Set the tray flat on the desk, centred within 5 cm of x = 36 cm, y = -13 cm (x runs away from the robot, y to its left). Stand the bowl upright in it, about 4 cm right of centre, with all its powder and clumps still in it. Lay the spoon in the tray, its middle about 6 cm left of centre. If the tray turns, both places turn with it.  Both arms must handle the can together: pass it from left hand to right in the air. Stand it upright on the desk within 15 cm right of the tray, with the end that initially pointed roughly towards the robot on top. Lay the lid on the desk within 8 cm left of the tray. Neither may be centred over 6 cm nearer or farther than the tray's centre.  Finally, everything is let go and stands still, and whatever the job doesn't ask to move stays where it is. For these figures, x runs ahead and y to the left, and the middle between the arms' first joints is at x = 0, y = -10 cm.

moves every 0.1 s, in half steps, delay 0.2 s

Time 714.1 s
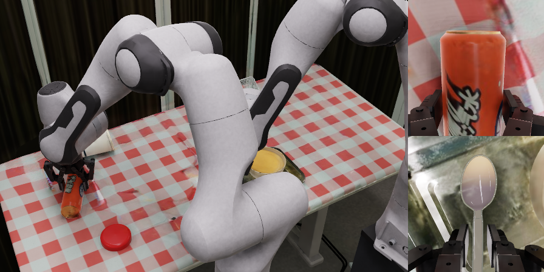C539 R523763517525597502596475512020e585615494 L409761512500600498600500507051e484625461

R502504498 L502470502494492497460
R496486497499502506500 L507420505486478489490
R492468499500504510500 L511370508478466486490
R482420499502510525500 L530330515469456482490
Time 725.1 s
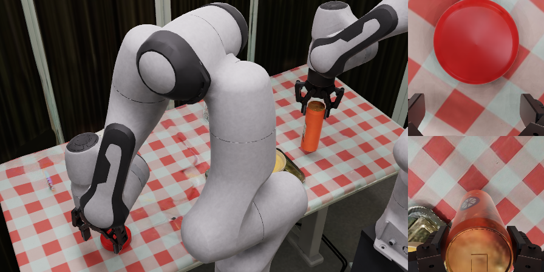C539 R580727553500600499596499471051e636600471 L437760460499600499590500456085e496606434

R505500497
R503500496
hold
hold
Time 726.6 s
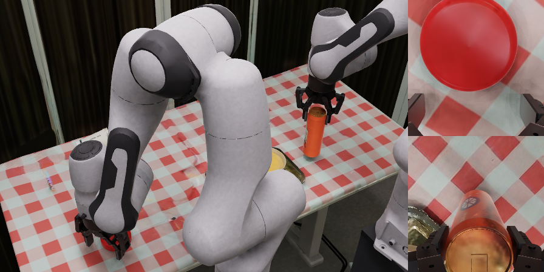C539 R582732552502600498596497471051e634600474 L438765459499600499589500455085e492608438

R494512509 L501502529
R494508509501500504534 L511502543
R495506507503500505534 L517502554
R495504507503500505534 L522502561
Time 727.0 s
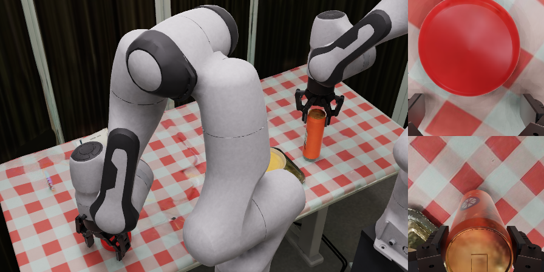C539 R582734552503600498596497471051e633600475 L438767461499600499588500453085e492609440

R497504508501500504526 L525502563
R497506506502500502514 L523504557
R497506506 L518504548
R497488506 L509504532
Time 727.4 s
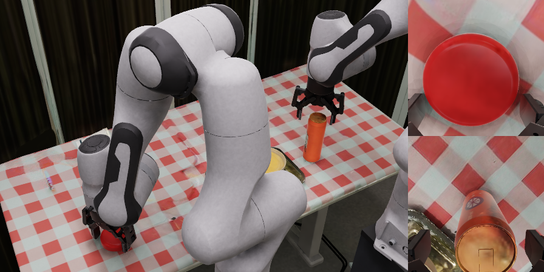C539 R581733552502600498596497471084e633600475 L441766467499600499588501453085e493609441

R497472506 L502504521
R497430504 L500504512498494500460
R500392500 L500502510498494500460
R500374498 L500502510498494500460
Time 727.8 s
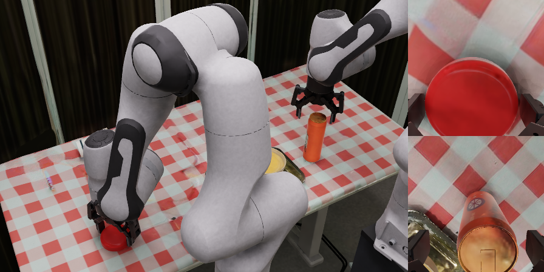C539 R581732553502600498596497471085e634600474 L443766471499600499588501453084e494609443

R503370494 L500504510498494500460
R504400490 L501484508498494500460
R506432489 L499466508498494500460
R504466490 L519428520498494500490
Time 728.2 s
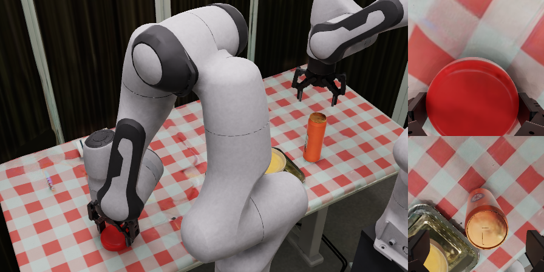C539 R580716554502600498596497470085e640601467 L443766471498600499588501453077e495609442

R503488492 L541392532500494498490
R501496494 L591398561503492496490
R501498494 L638418579507492495490
R501498494 L674450587507494495490
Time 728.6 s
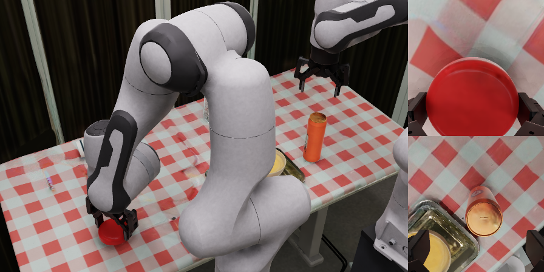C539 R581710554501600499595498470085e644602463 L443758475497600496589501454077e500606437

R501498494 L684476587503496496490
R501498494 L682488585
R501498496 L672492585
R501498496 L653494580498496500490
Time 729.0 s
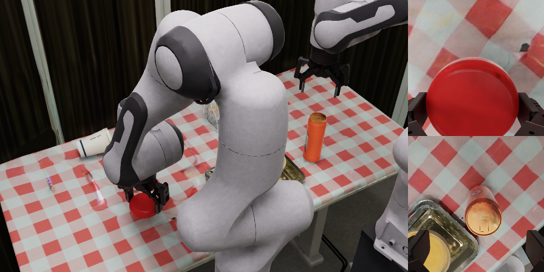C539 R581710553502600499595498470085e644602463 L464752488498600499590501456077e507602429

L639496573498494500490
L602518556498492500490
L573540545498492500490
L538552529498492500490
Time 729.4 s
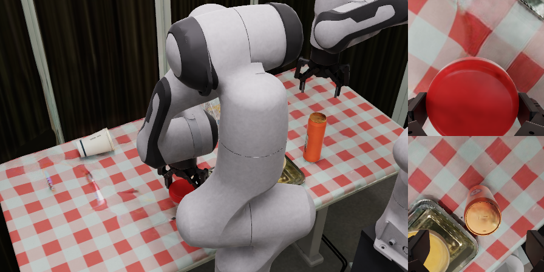C539 R581710553502600499595498470085e644602463 L490752501499600500590501455077e512602433

L515556517498492502490
L502544511498492502490
L500526510498494500490
L502510513
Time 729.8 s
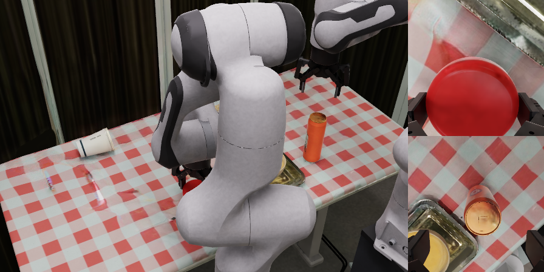C539 R581710553502600499595498470085e644602463 L495758503499600499590501457077e513604438

L504500513
L504498513
L502498511
L503500509
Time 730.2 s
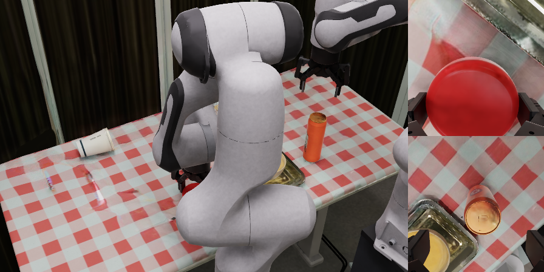C539 R581710553502600499595498470085e644602462 L495760504499600499591501458077e513605442

L503500509
L503500507
L503500507
L503500507
L503500507
L503500507
L503500507
L503500507
L503502505
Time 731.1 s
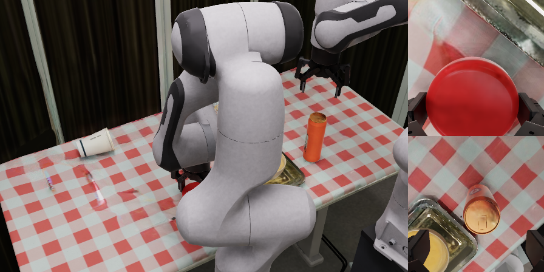C539 R581710553502600499595498470085e644602462 L495760504499600499591501459077e513605442

hold
hold
hold
hold
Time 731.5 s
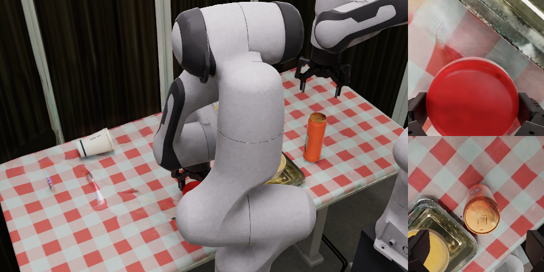C539 R581710553502600499595498470085e644602462 L495760505499600499591501459077e513605442

hold
hold
hold
hold
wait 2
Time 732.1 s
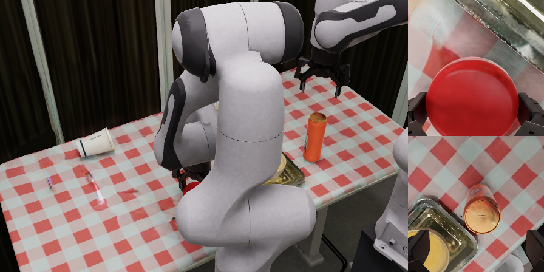C539 R581710553502600499596498471085e644602462 L495760505499600499591500459077e513605443

L495506503
L493514507
L492520509
L492524511
L492524509
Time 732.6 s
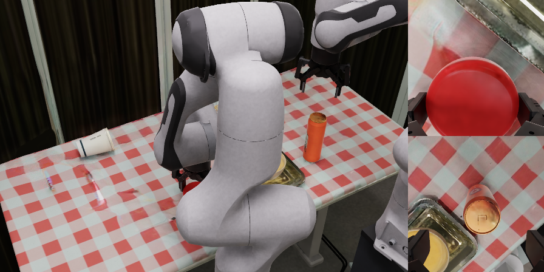C539 R581710553502600499596498471085e644602462 L495761505499600499591500459077e513606444

L494522509
L495520507
L497516508
L495512505
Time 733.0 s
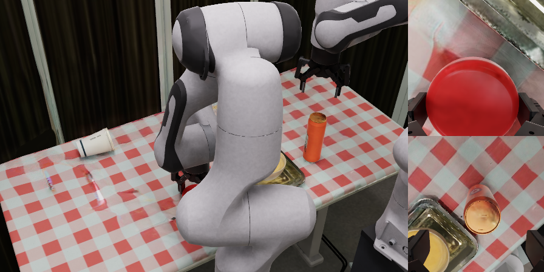C539 R581710553502600499596498471085e644602462 L495764506500600497591499459077e513607448

L495506505
L493502505504500503514
L493500505504500501508
L495498505504500501508
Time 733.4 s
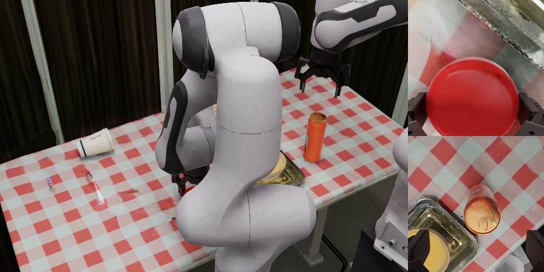C539 R581710553501600499596498471085e644602462 L495766506499600497591499459077e513608450

L495498505504500501505
L495484503
L495470503
L497430504
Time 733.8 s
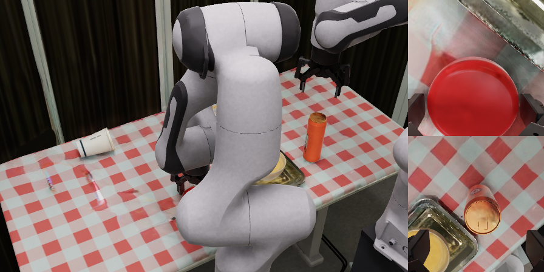C539 R581710553501600499596498471085e644602462 L495766506499600497591499459085e513608449

L500390502
L508356503
L516336503
L518350499506498503500
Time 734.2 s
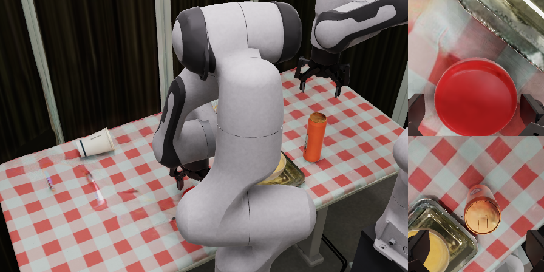C539 R581710553501600499596498471085e644602462 L494760508500600496591499458085e513606444

L516370493505498505500
L508410487503498505500
L504440487501498506500
L500468486501498506500
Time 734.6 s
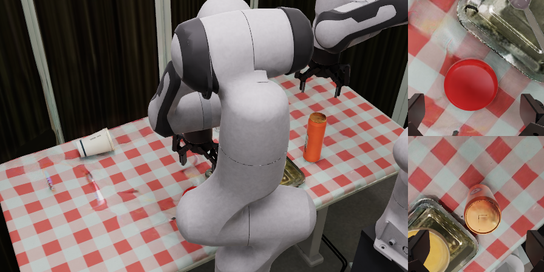C539 R581710553501600499596498471085e644602462 L497740510502600498591498458085e514601425

L498484486501498508500
L496492487501498508500
L496492487501498508500
L496492487501498508500
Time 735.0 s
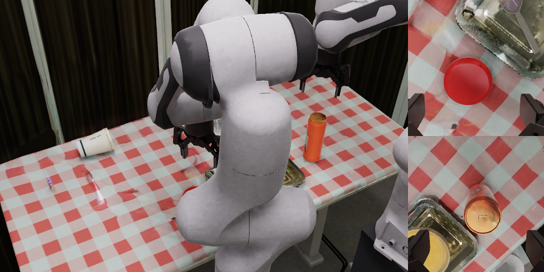C539 R581710553501600499596498471085e644602462 L498735510502600499591497458085e514600419

L496492487501498508500
L496492487501498508500
L494492487501498508500
L494492487501498508500
L496492487501498506500
L496492487501498506500
L496492487
L496492487
